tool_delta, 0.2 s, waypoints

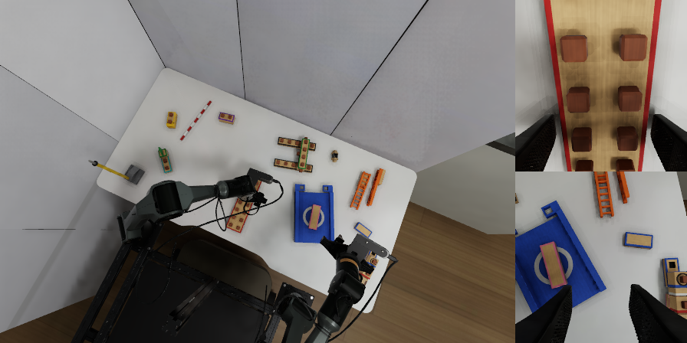R 276 918 -19, 28 85 44, 85 0 -53, 45. L -44 1134 160, 0 100 0, 92 0 -40, 77. Camera 1151, 0 97 22, 100 0 0

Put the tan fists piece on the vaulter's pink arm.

R504500501500501499501 L501501496500500500501
